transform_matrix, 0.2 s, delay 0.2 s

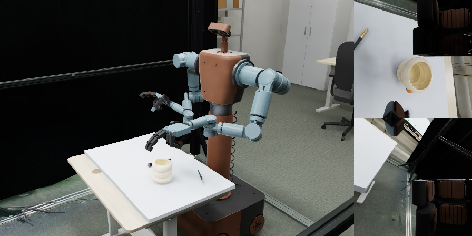R 275 -420 176, 79 0 -62, -3 100 -3, 145, tips -79 -43 124, -125 -204 91, -101 -217 86, -14 -82 62, 5 -92 53. L 526 194 168, 1 -1 -100, 93 36 1, 146, tips -81 47 121, -118 210 88, -92 221 83, -12 82 61, 8 92 53. Camera 1334 1478 884, -53 -78 -34, -83 56 0
right matrix: -0.618 -0.026 0.786 0.275 -0.037 0.999 0.004 -0.420 -0.785 -0.027 -0.619 0.176; gripper: 0.145; thumb: -0.079 -0.043 0.124; index: -0.125 -0.204 0.091; middle: -0.101 -0.217 0.086; ring: -0.014 -0.082 0.062; little: 0.005 -0.092 0.053
left matrix: -0.363 0.932 0.009 0.526 0.932 0.363 -0.006 0.194 -0.009 0.006 -1.000 0.168; gripper: 0.146; thumb: -0.081 0.047 0.121; index: -0.118 0.210 0.088; middle: -0.092 0.221 0.083; ring: -0.012 0.082 0.061; little: 0.008 0.092 0.053

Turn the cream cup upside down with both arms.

left matrix: -0.372 0.928 0.009 0.531 0.928 0.373 -0.006 0.197 -0.009 0.006 -1.000 0.138; gripper: 0.134; thumb: -0.080 0.050 0.120; index: -0.113 0.202 0.095; middle: -0.089 0.216 0.089
